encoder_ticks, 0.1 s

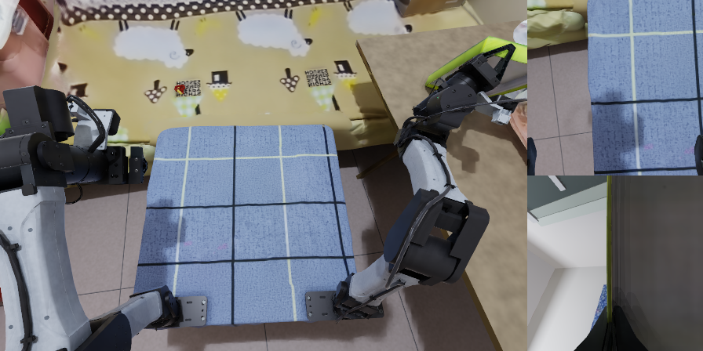R joints -23 102 75 58 32 89, 432 -504 502, 47 -76 45, 47 -21 -86, 2. L joints 12 77 100 -85 5 12, 271 271 376, 47 0 -88, -3 -100 -1, 98. Camera -1 -6 865, 44 -3 -90, -4 -100 2
1791,3204,2905,2706,2407,3058,2,2181,2924,3183,1077,2110,2188,98

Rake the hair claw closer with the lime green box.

1791,3212,2919,2699,2407,3059,1,2181,2924,3183,1077,2110,2188,98
